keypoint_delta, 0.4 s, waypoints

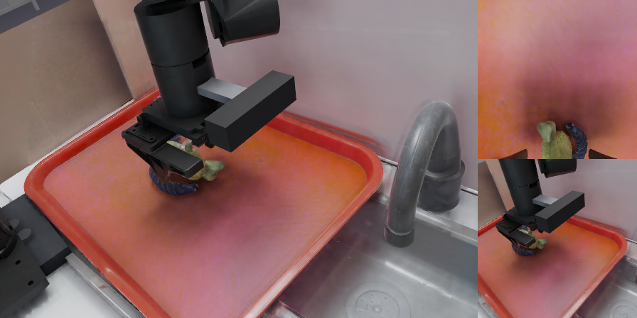R -130 316 402, -4 100 -2, -67 -4 -74, 74. Camera 356, -13 63 76, 98 20 0

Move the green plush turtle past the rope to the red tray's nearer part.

R499500500476499471529502529
